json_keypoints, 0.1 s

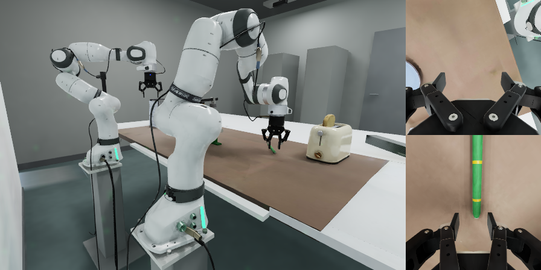R 595 -351 38, -1 1 -100, 70 -72 -1, 46. L 283 398 271, -1 1 -100, -90 43 1, 87. Camera -346 -914 327, 62 75 -22, 77 -64 0
{"right": {"points": [595.9, -351.3, 157.6, 571.8, -327.0, 38.0, 617.6, -374.2, 37.3]}, "left": {"points": [284.2, 396.9, 391.3, 235.0, 420.8, 271.8, 332.0, 375.2, 270.8]}}

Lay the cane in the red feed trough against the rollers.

{"right": {"points": [602.9, -350.7, 140.9, 579.8, -326.5, 21.0, 625.8, -374.0, 20.8]}, "left": {"points": [284.2, 396.9, 391.3, 234.8, 420.9, 271.8, 332.2, 375.1, 270.8]}}
